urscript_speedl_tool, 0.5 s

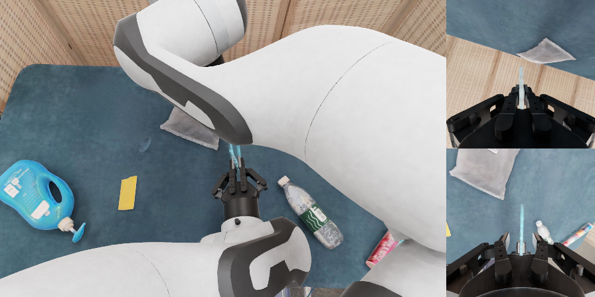R 5 558 322, 27 94 -22, 96 -25 12, 45. L 41 645 222, -3 31 95, -96 27 -12, 8. Camera 834, 1 93 38, 100 -1 0

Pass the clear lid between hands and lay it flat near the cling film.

speedl(in_tool([-0.001, 0.000, 0.001, 0.00, 0.00, 0.00]), a=5) # right
rq_move(120) # right
speedl(in_tool([0.000, -0.001, 0.000, 0.00, 0.00, 0.00]), a=5) # left
rq_move(255) # left
